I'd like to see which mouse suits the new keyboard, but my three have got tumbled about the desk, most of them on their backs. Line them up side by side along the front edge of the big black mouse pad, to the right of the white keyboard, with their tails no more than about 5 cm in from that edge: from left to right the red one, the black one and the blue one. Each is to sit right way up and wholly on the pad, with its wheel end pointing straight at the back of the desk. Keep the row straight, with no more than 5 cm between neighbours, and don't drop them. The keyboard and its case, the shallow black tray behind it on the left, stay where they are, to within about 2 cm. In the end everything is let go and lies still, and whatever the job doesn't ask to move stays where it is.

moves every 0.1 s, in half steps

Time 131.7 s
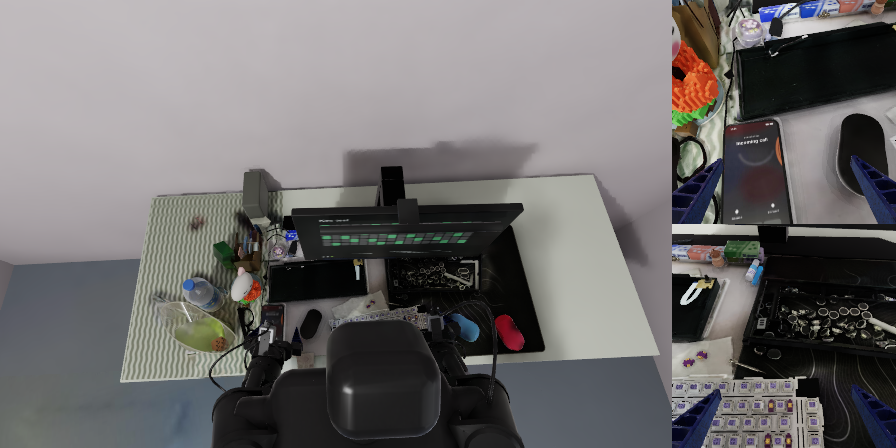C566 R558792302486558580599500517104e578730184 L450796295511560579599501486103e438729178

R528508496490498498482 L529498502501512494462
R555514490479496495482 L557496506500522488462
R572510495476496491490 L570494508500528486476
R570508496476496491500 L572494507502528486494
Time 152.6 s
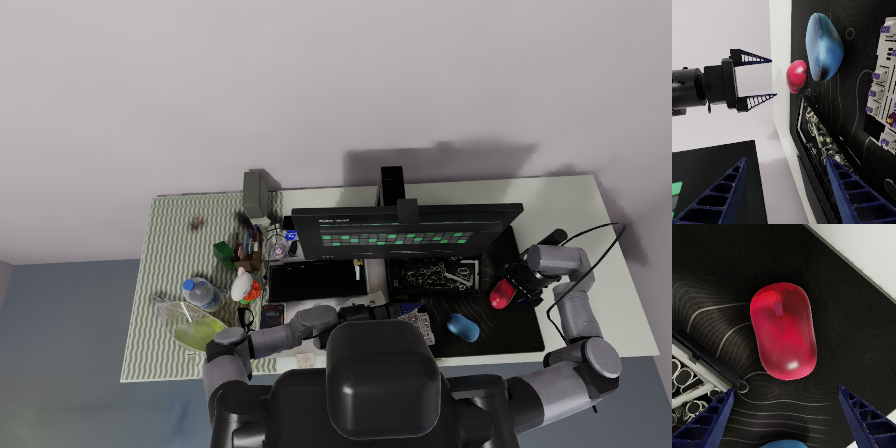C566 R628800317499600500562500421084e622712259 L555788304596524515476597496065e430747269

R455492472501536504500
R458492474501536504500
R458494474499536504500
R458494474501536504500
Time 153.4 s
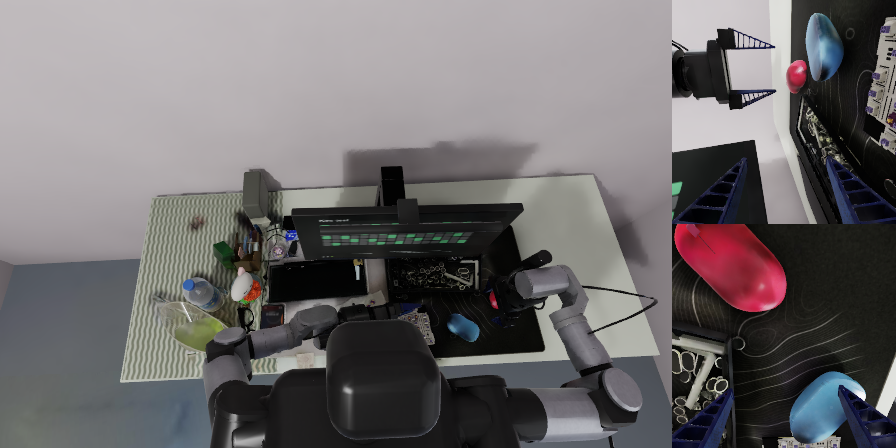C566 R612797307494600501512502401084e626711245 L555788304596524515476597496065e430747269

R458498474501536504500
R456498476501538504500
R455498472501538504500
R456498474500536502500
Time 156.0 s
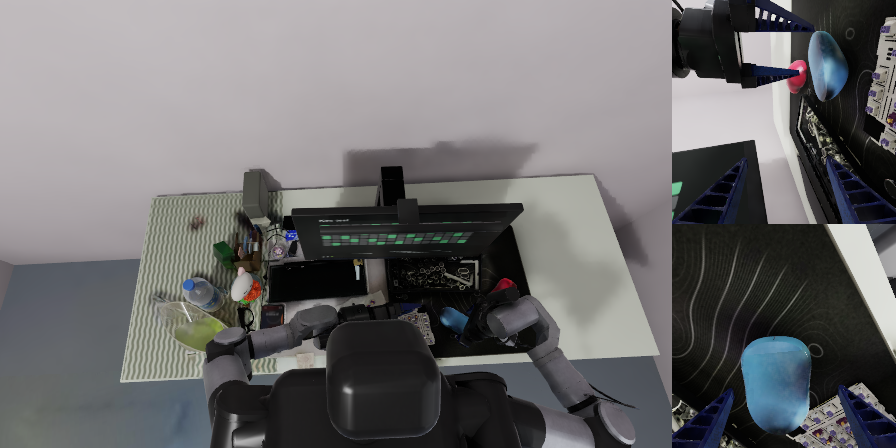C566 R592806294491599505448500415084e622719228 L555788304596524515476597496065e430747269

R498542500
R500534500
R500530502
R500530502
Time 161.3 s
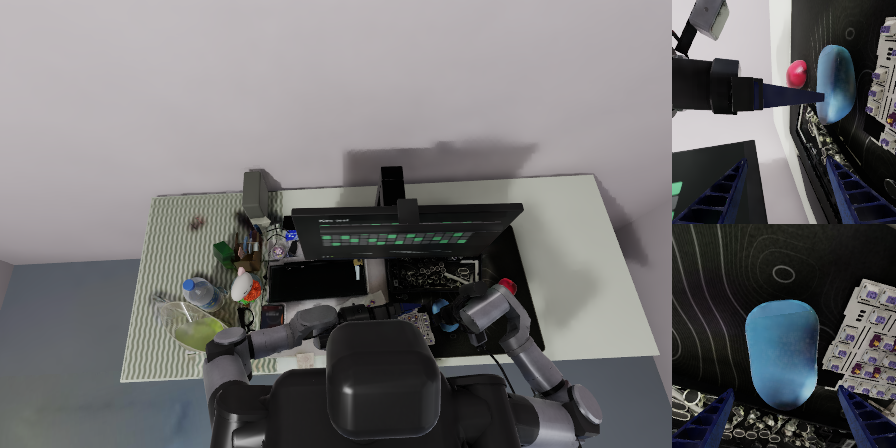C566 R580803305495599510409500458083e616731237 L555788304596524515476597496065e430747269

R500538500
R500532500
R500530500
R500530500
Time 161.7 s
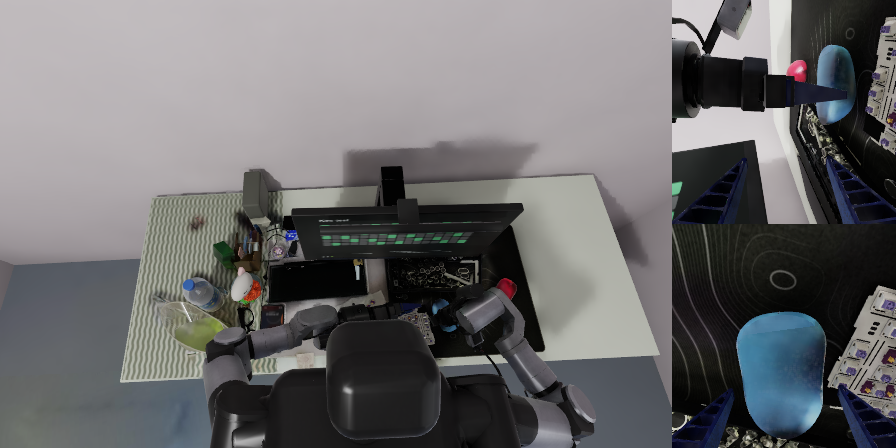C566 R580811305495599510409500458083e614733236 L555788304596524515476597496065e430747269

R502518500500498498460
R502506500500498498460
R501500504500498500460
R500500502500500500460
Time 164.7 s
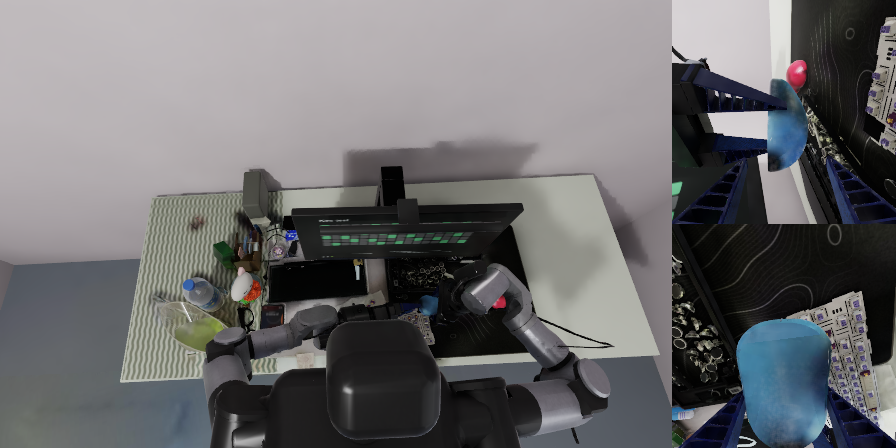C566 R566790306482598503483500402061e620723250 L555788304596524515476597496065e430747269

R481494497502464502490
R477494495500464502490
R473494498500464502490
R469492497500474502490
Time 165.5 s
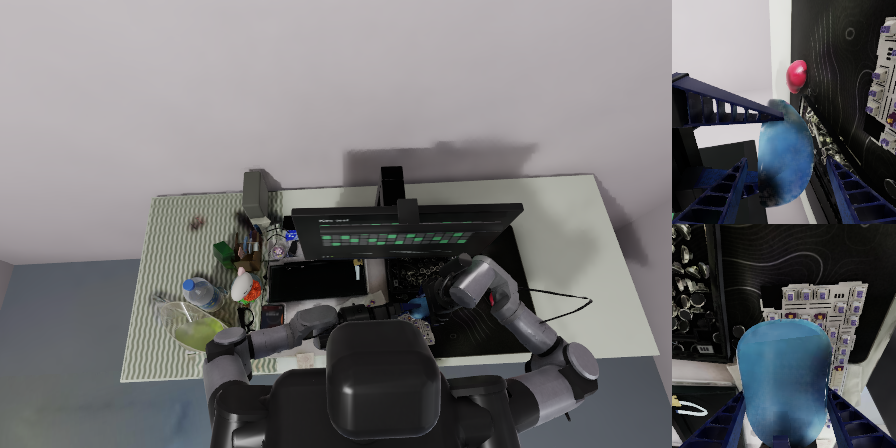C566 R557788304480598498514501401061e617724258 L555788304596524515476597496065e430747269

R485496496e501490510
R483496496e502488512
R486496498
R486496498
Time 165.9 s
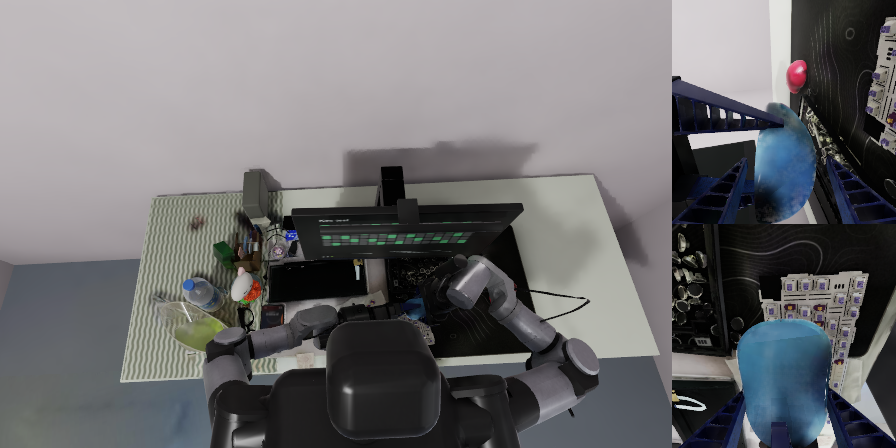C566 R554787304480598498515501401061e617723260 L555788304596524515476597496065e430747269

R486496498
R490498500
R494498501
hold
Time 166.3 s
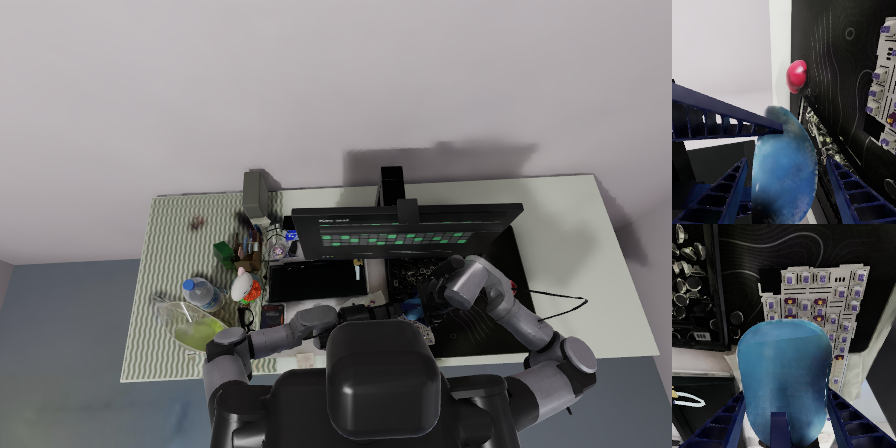C566 R552787304480598498515501401061e616723261 L555788304596524515476597496065e430747269

hold
hold
L500500500500500500460
L500500500500500500460
L500500500500500500460
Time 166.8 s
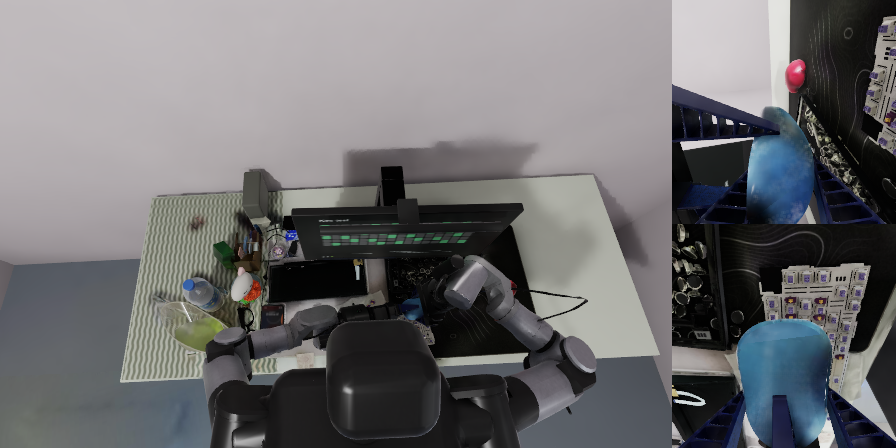C566 R552787304480598498515501401061e616723261 L555788304596525515476597496040e430747269

L502496500500500500461
L502496500500500500461
L502496500500500500461
R500502498500500500540
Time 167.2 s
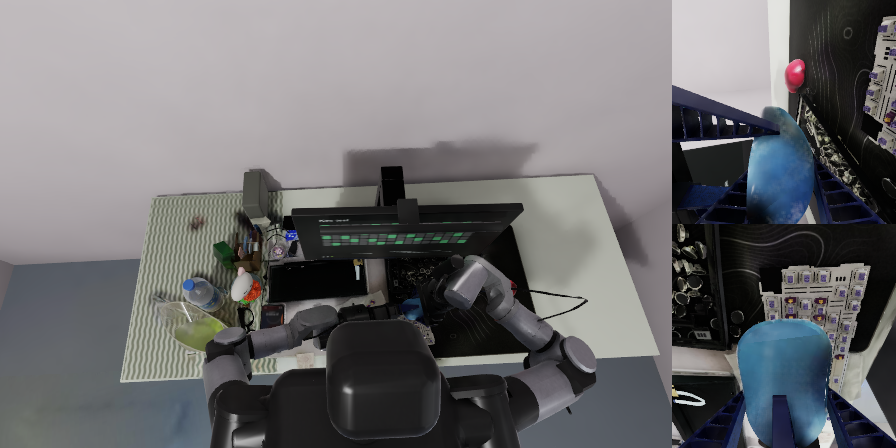C566 R552787304480598498515501401061e616723261 L555788304596525515476597496040e430747269

R500502498500500500540
R500500498500500500537
R498500500500500500517
hold
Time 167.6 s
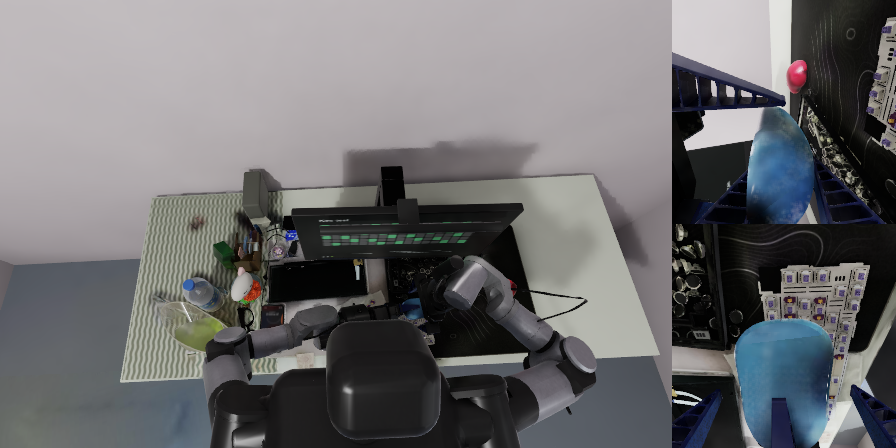C566 R552787303480598498515501401103e616723261 L555788304596524515476597496040e430746269

hold
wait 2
R500502502 L500502500467492495490
R500504500 L500502500432482490490
R500506500498500502500 L500502498411478487490
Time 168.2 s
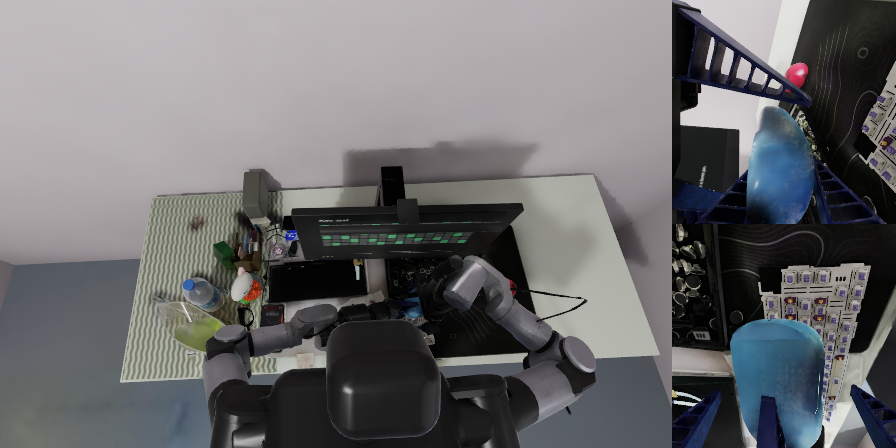C566 R552787304480598498515501401103e616724261 L555788304596524515483590460040e430745271

R498506500 L499500496401476485490
R498506498499500504500 L500500498398476483490
R498506498 L500500498398476483490
R500506498 L498500500399474485490
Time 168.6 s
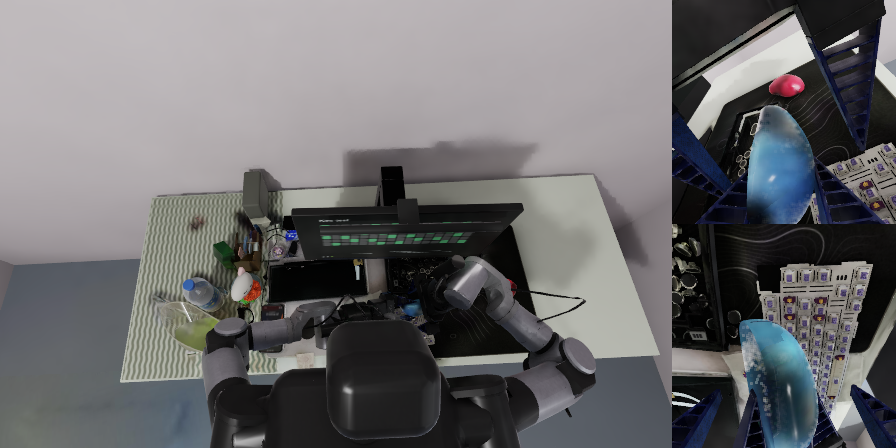C566 R552789303478597497515501401103e616724260 L555788304596524515506536407040e430742275

R498504500498500502500 L498502500399474485490
R498506500 L500500498399476485490
R498506500499500504500 L500502500399476485490
R498504498 L498502502401476485490
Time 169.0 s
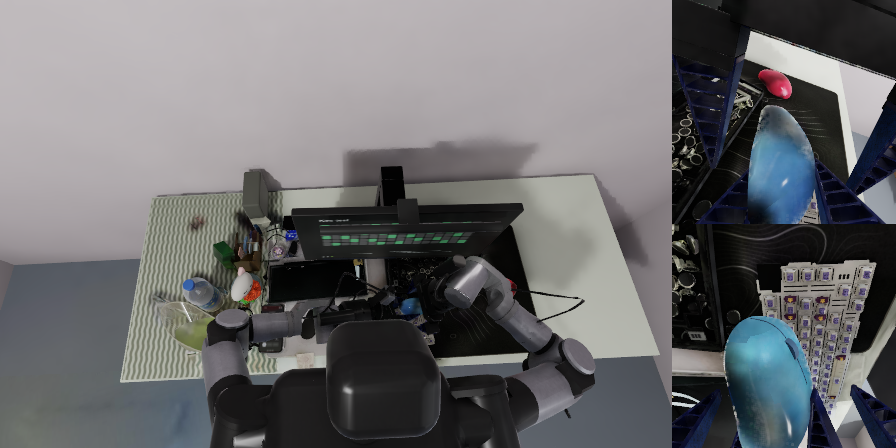C566 R551790303476597497515500401103e616724260 L555787304596524515524459412040e430738280

L498504500401474485490
Re503492506 L498504500399474485490
Re503492506 L498502498399476485490
R500500500500498500477 L498502500405478486490
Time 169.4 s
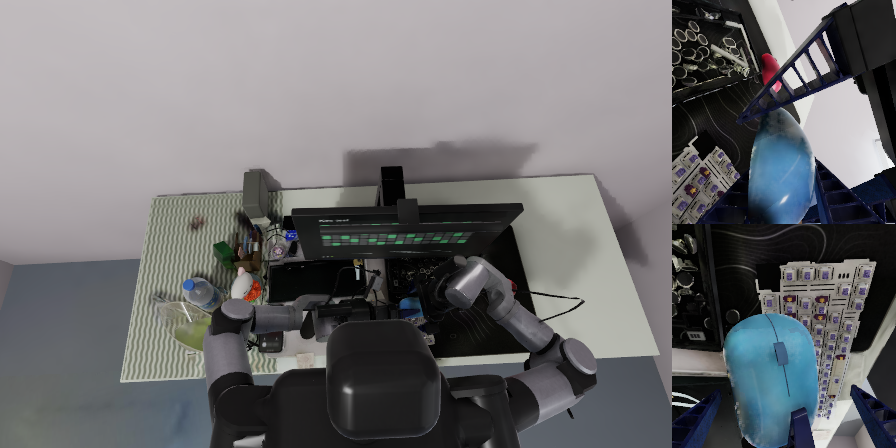C566 R551790303476597497515500401103e617724260 L555788304596524516528411464040e432734285

R500500500500500500477 L500502498409478485490
R500500500500500500460 L500504498450488493490
R500500498500500500460 L500504498490498500490
R500500498500500500460
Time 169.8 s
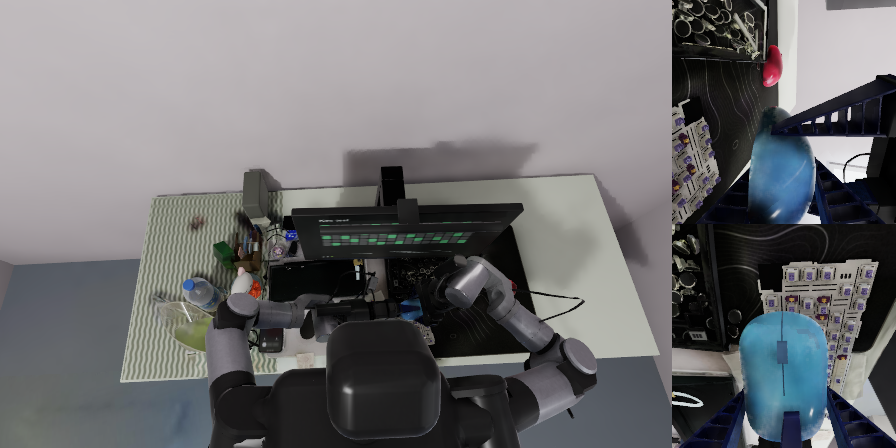C566 R551790304476597497515501401061e617724260 L555788303596524515524403504040e434731288

R500500498498498500460
R500500498498498500460
R500500498500500500460
hold
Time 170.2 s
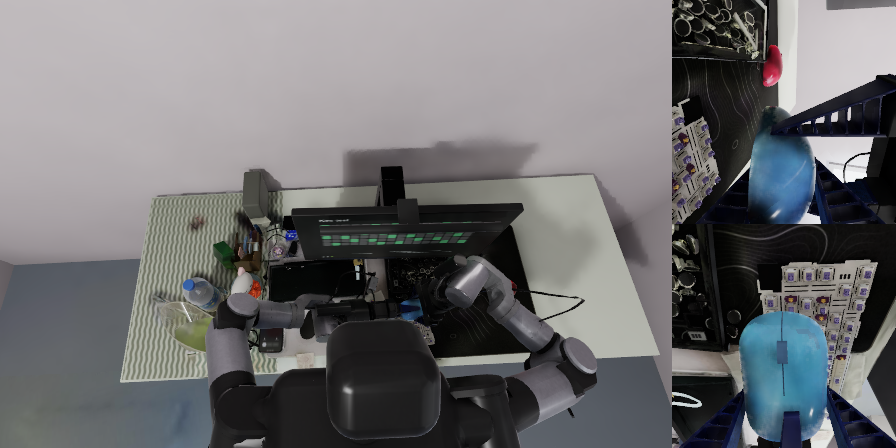C566 R551790304476597497515500401061e617724260 L555788303596524515524403504040e434731288

hold
hold
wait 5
L498500502500500500527
L498500502500500500527
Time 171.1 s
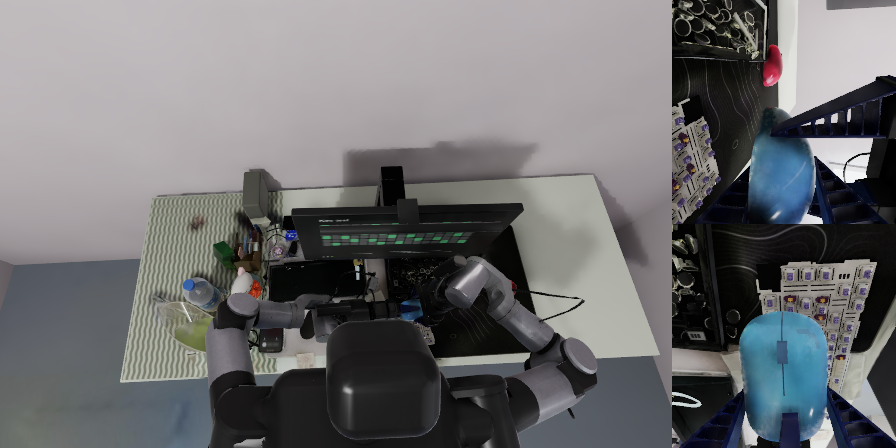C566 R551790304476597497516500401061e617724260 L555788303596524515524403504042e434731288

L498500502500500500523
L500500498500500500505
hold
hold
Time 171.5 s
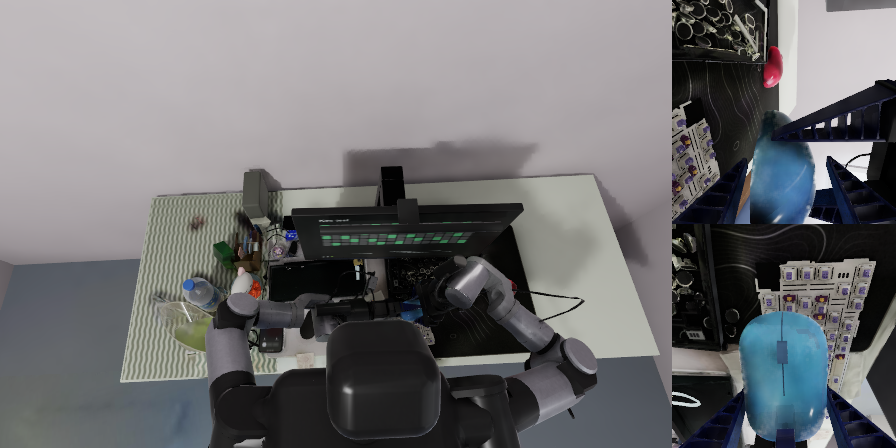C566 R551790303476597496516500401061e617724260 L555788304596524515524403504065e434731288

hold
R527506506502488498490 L473494496510502502500
R554514508503474495490 L448486492521506503500
R569516512503472495490 L436486489523506505500
R566516510504474497490 L437486485523506507500
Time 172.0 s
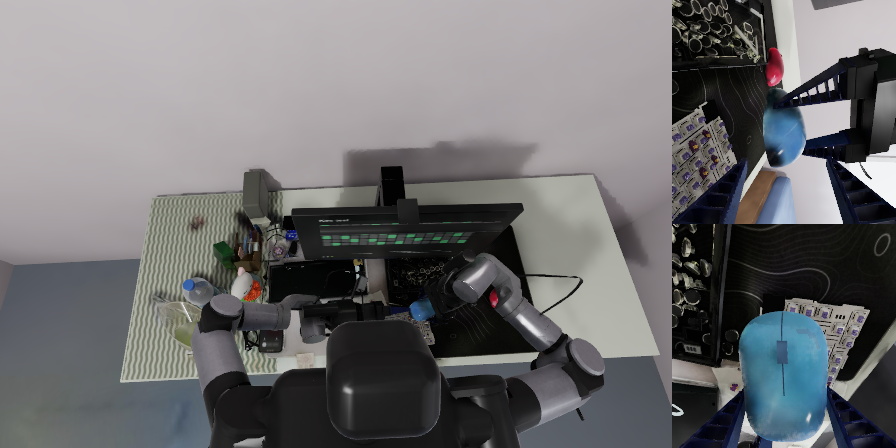C566 R560792304479598495532502405061e619721259 L546786303596525515526404491065e426728287

R568514508504474497490 L437492485522502511512
R569512502503472495490 L437496485522500513512
R568510498505472495490 L437500483518496515507
R568508492506472497490 L437504483519496519500
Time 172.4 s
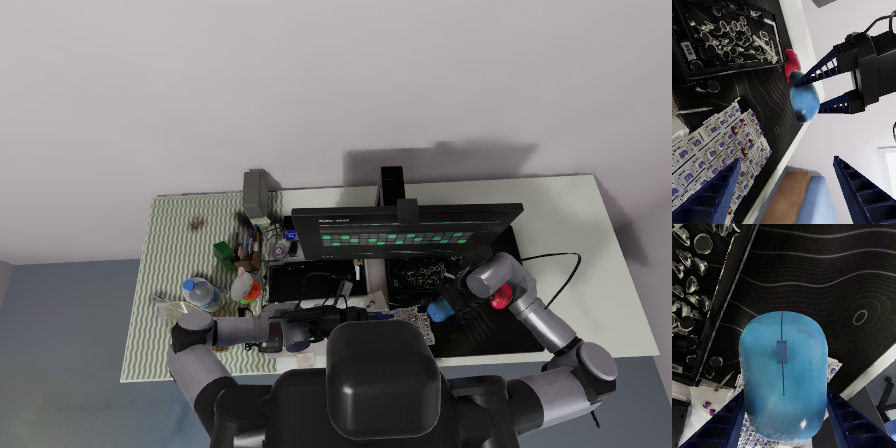C566 R575795304483598494554504416061e622715256 L531787300592534520538412473076e410729274

R567506488504472497490 L437506483517494520500
R567506486503474495490 L437506487517492522500
R567506486503474495490 L435508487518490524500
R569506486503472495490 L435508487520490523500
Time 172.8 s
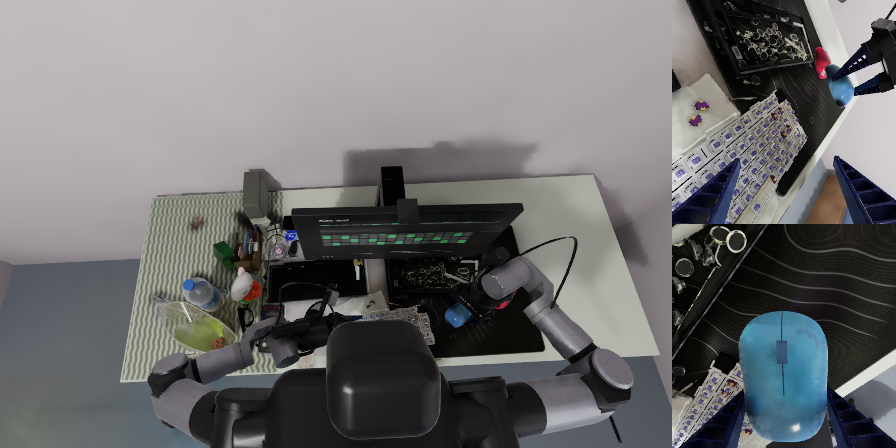C566 R589796301487599493571504430061e625710252 L517789297584546530554424463076e401735251

R569504486506472497490 L435510485518492524500
R567504486506472497490 L437510485518492524500
R568506484503472495490e509484476 L437510485520492523500
R567506486503472495490e507486479 L437512483518492524500
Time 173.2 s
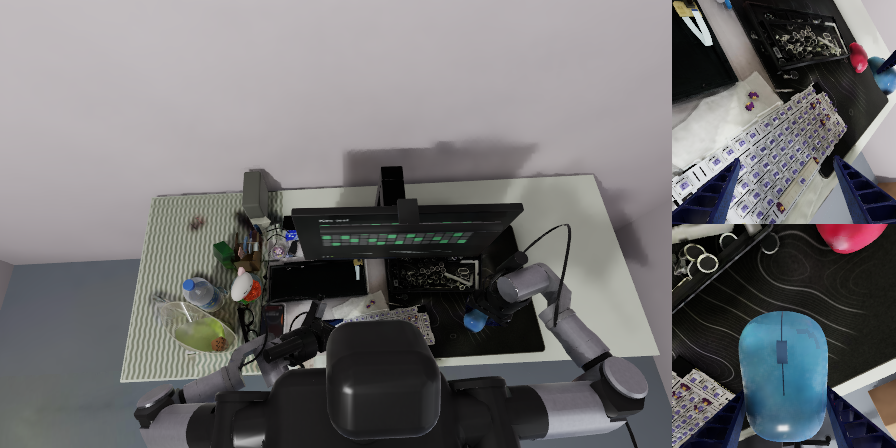C566 R602797298491599494585505448061e627705248 L504792294573554542569442457076e397735234

R569506486505474495490 L435514483518492524500
R569504486505474495490 L435512485518492524500
R568504484503472495490 L435514483518492524500
R569504486504472497490 L435512483520492523500
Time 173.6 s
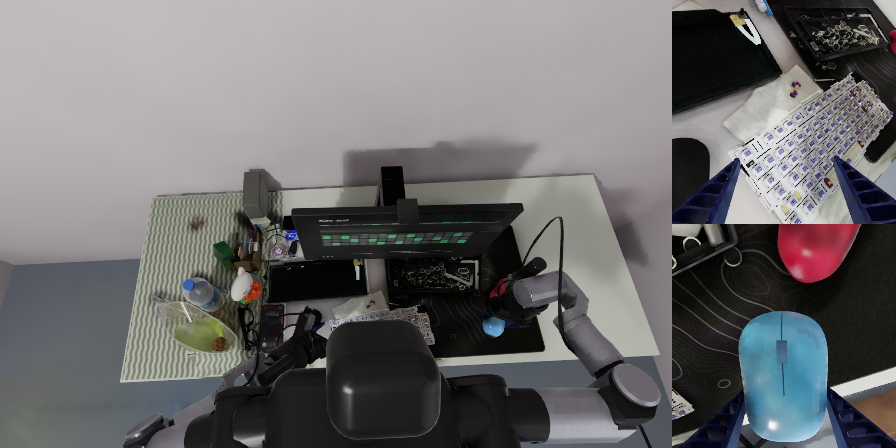C566 R614798295494600495594504465061e629701244 L492794292561559552579459454076e396732221

R568506484504472497490 L435514482518492526500
R568506484505472495490 L437514483518492524500
R567510486505470495490 L435514483518492524500
R565516486505468495490 L433516482518492526500
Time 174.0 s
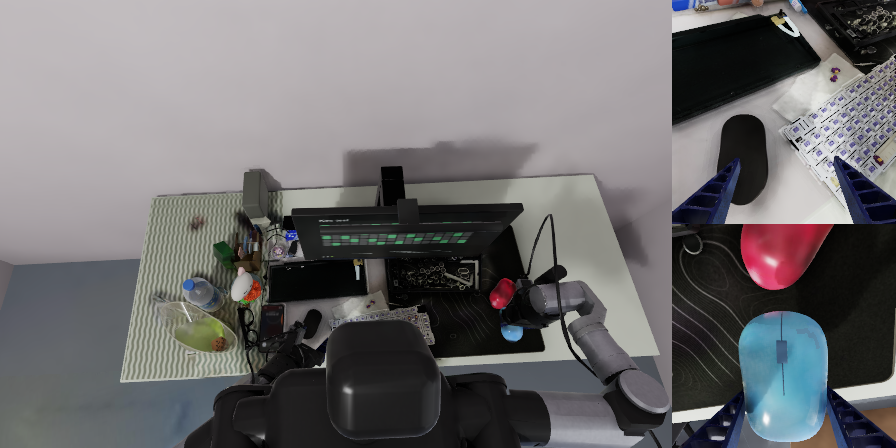C566 R629800291498600498600502490061e629698241 L477796289546560566587484454076e400726203

R541532490503476495490 L439516483516492524500e544478417
R521540495503484495490 L447514486513492518500e546482428
R504540499502486500490 L456512488510494515500
R504522501500492500490 L474508492505496509500
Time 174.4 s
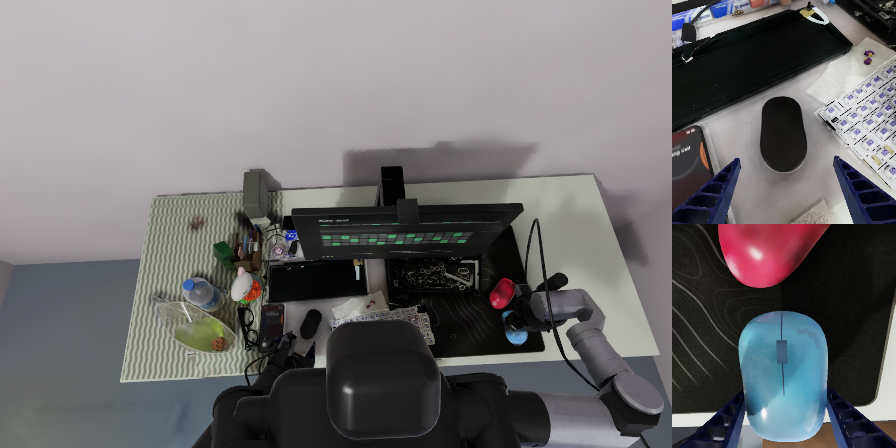C566 R633807290500600499600500503061e629702240 L468799286536559573590499457076e408723191

R502518502 L490504498
R502520502
R500522498
R500516502
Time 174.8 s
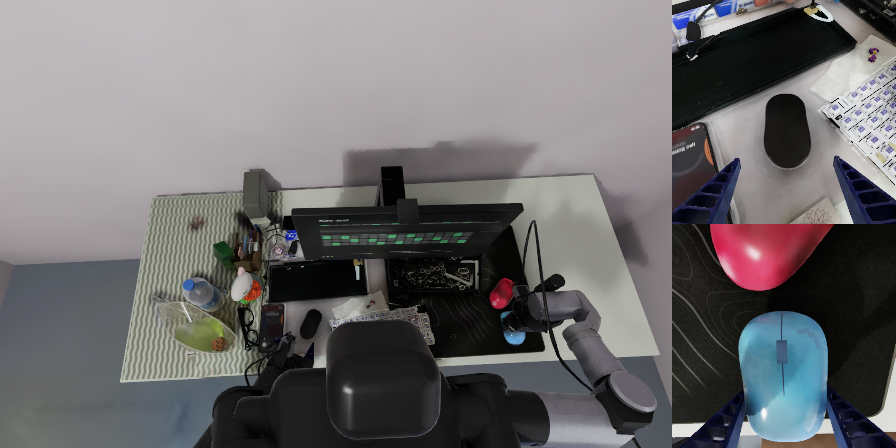C566 R633811290500600499600500503061e628705240 L467799286535559573590500457076e409723189

R502514502
R502512502
R502512502
R500512502
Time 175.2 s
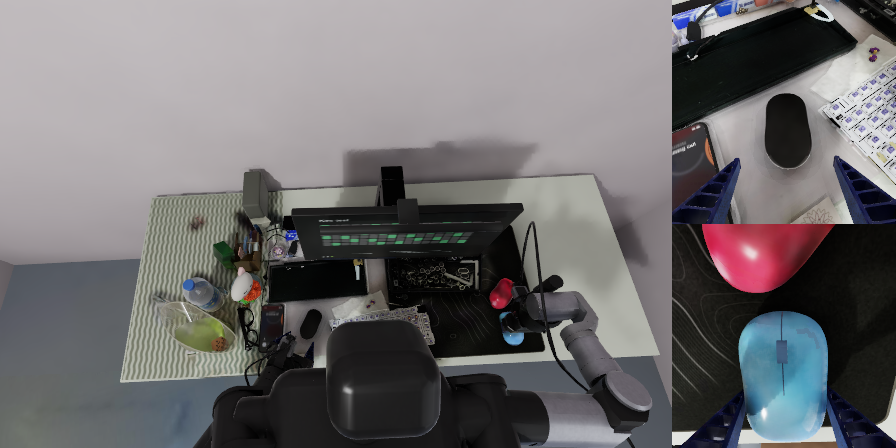C566 R633813290500600499600500503061e628707240 L467799286535559573590500457076e409723189

R500512502
R500508500
hold
hold
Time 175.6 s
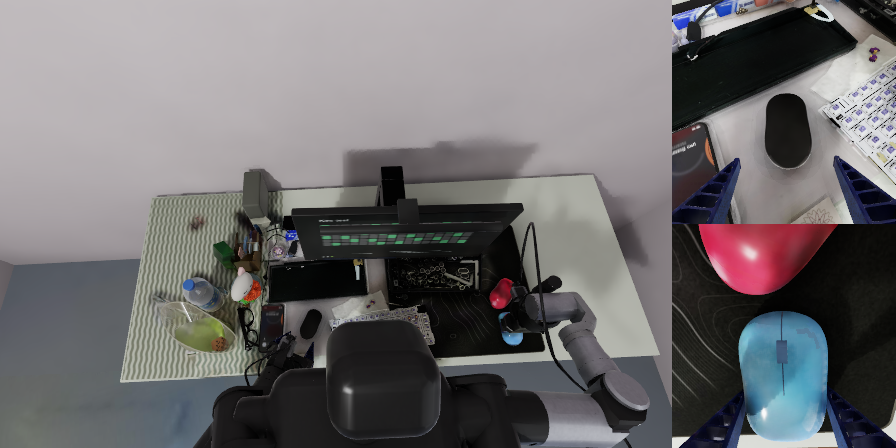C566 R633814290500600499600500503061e627708240 L467799286535559573590500457076e409723189

hold
hold
R502500500502498500516
R502500500502500500516
R500500500500500500514
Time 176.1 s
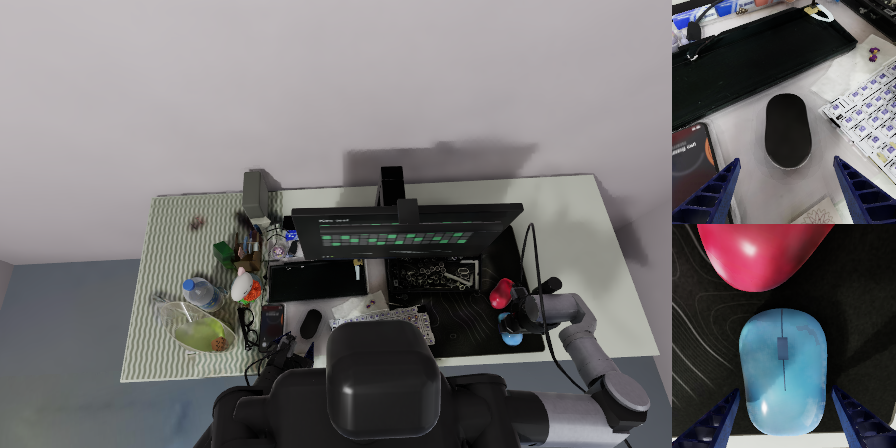C566 R633815290500600500600500503075e627708240 L467799286535559573590500457076e409723189

R501498504
hold
hold
hold
R500472500
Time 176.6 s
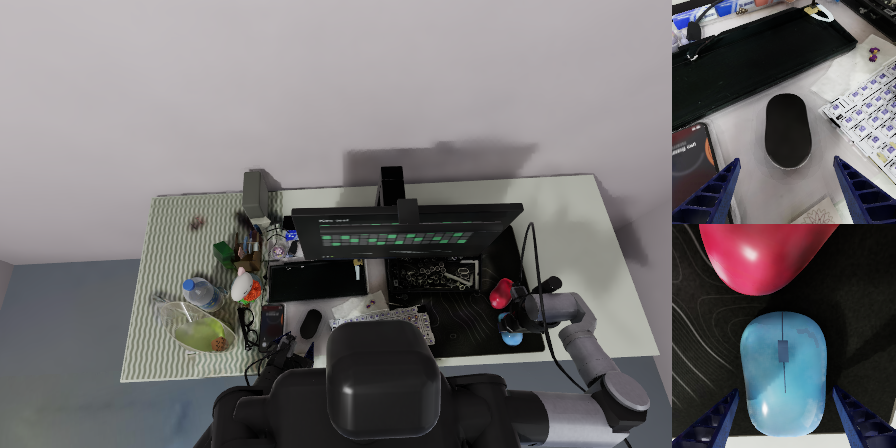C566 R633814290500600500600500503075e628707240 L467799286535559573590500457076e409723189

R500442500
R498430512500506500510
R496434517500512500510
R497456535502524500506
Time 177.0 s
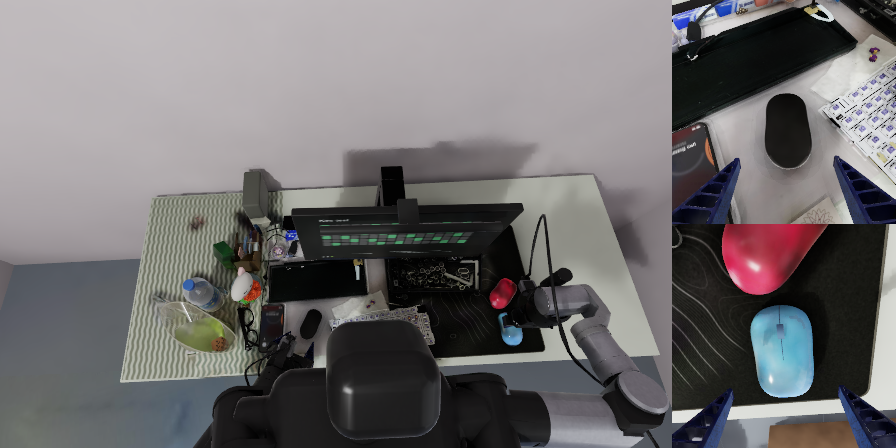C566 R634801293500600500600500496085e629699241 L467799286535559573590500457076e409723189

R497480547500536500500
R494494554500540500500
R496496555500538500500
R496496555500538500500
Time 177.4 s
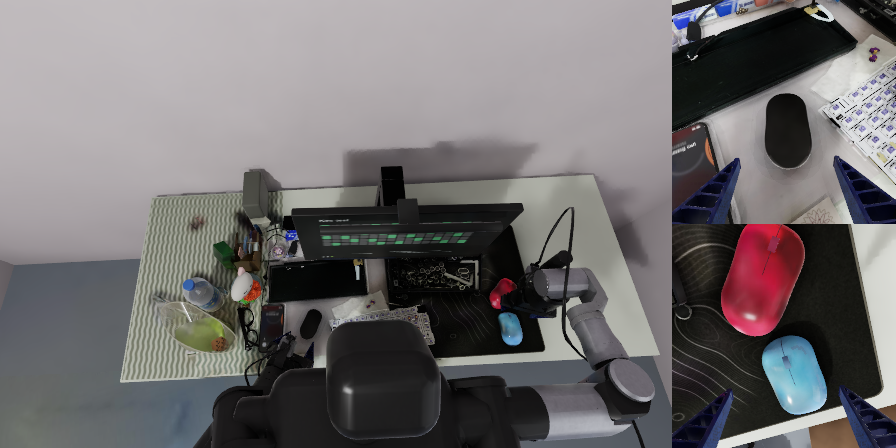C566 R633799303500600500595500468085e628704248 L467799286535559573590500457076e409723189

R496496555500540500500
R497498533500522500500
R498498529500518500500
R498500529500524500500
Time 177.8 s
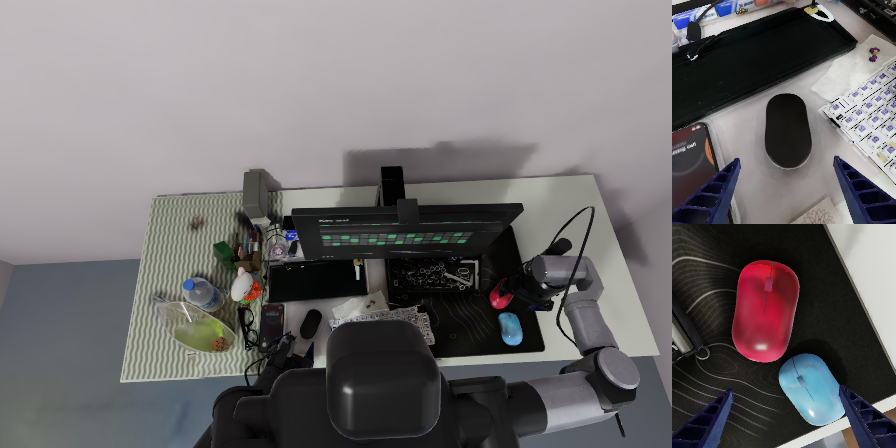C566 R633798311500600500587500450085e625708254 L467799286535559573590500457076e409723189

R497498533502524502500
R499500518500514500500
R498500514500510500500
R496500515500512500500
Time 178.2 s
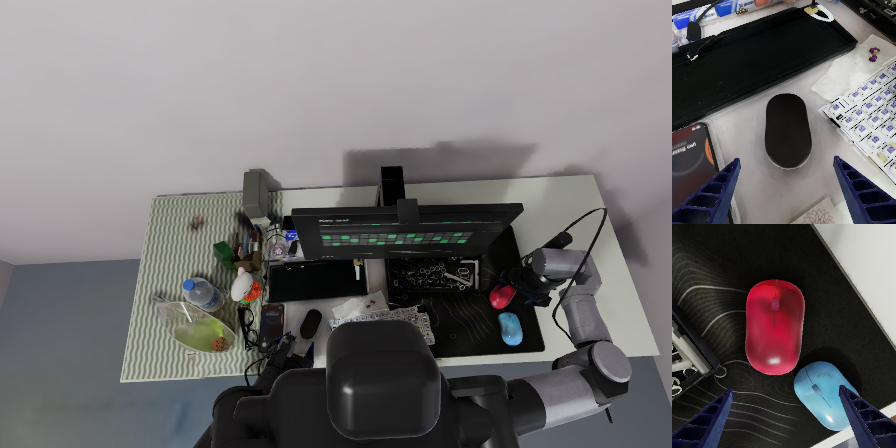C566 R632798315500600500581500442085e624709257 L467799286535559573590500457076e409723189

R498500516498512500500
R498500514498510500500
R498500512500510500500
R500500510500510500500
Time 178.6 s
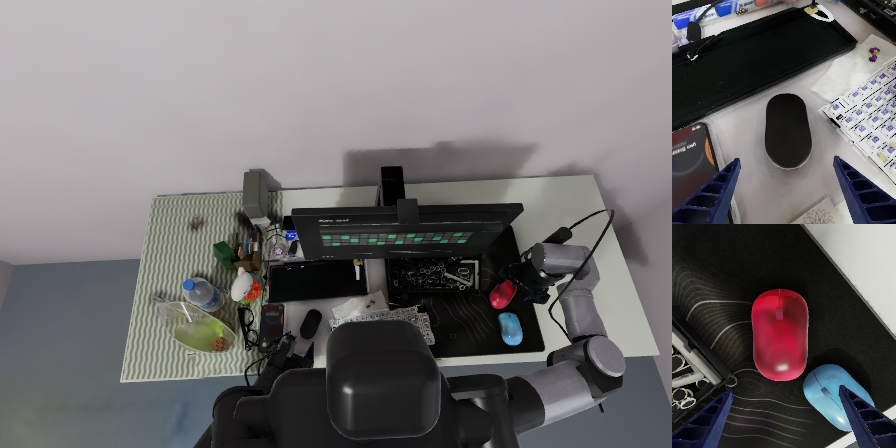C566 R632798318500600500576500435085e623710261 L467799286535559573590500457076e409723189

R498500510500510500500
R497500509500506500500
R499500504
hold
